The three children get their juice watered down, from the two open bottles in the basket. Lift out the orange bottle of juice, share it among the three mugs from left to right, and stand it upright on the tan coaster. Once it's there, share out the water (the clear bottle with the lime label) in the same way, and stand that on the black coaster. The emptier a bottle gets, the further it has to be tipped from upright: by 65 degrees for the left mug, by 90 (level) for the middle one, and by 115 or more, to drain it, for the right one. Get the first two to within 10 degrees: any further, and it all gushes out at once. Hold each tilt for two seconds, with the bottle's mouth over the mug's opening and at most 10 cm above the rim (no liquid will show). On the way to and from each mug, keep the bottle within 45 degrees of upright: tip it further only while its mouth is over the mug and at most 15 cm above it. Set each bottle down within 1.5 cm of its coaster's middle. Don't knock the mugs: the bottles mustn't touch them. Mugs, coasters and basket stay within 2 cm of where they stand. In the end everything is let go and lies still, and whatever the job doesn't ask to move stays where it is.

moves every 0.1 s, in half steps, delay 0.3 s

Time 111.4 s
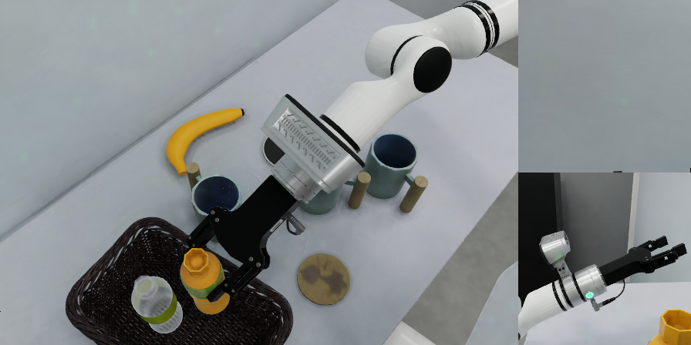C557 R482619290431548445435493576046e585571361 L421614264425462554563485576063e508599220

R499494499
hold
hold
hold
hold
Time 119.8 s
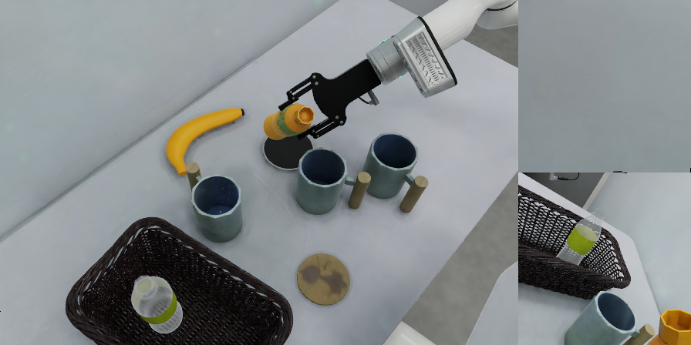C557 R512630358417547472446442561046e626578356 L421614264425462554563485576063e508599220

R513500505504496504490
R514500503504496507490
R510500502503496506490
R504500499524486511490
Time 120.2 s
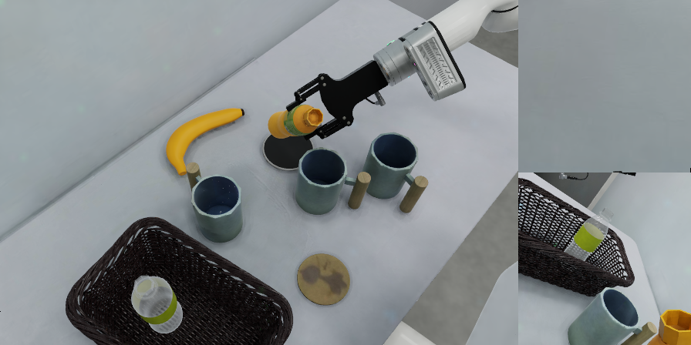C557 R514630358416546471446437556046e627579355 L421614264425462554563485576063e508599220

R500496500546476518490
R500498497561468522490
R499496496571460527490
R499496496568462527490
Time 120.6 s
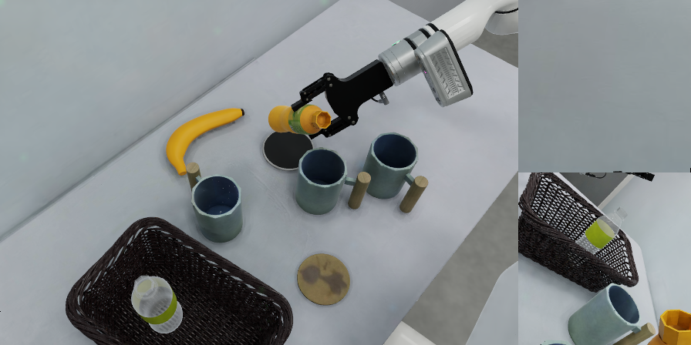C557 R516631359416545470446426541046e628581353 L421614264425462554563485576063e508599220

R497498497561468525490
R499498496546476518490
R500498497533482513490
R499496499518490508490
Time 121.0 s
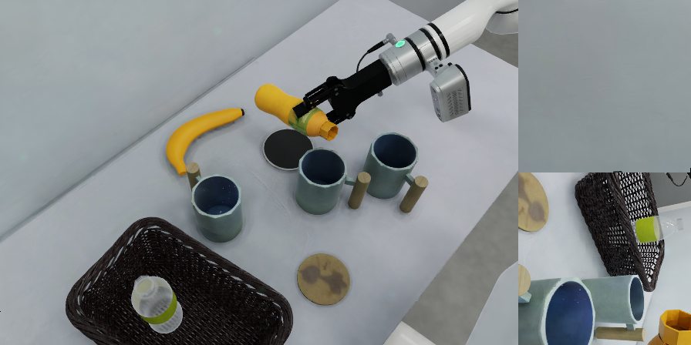C557 R516631359416544470456411490046e627583351 L421614264425462554563485576063e508599220

R497496497
hold
hold
hold
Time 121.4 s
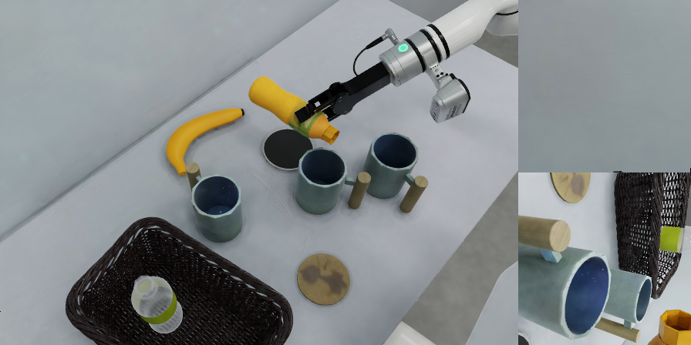C557 R516631359415544470469413461046e627584350 L421614264425462554563485576063e508599220

hold
hold
hold
hold
hold
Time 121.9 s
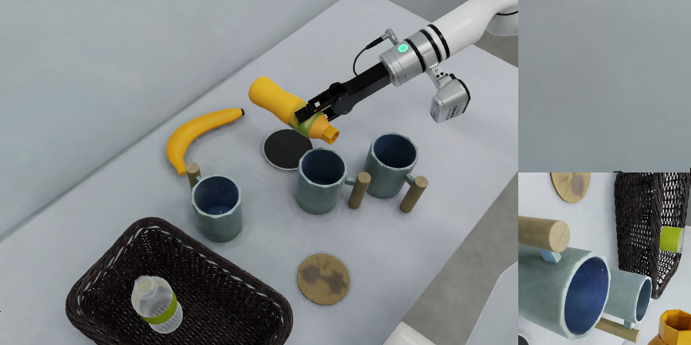C557 R516631359415544470469413461046e627584350 L421614264425462554563485576063e508599220

hold
hold
hold
hold
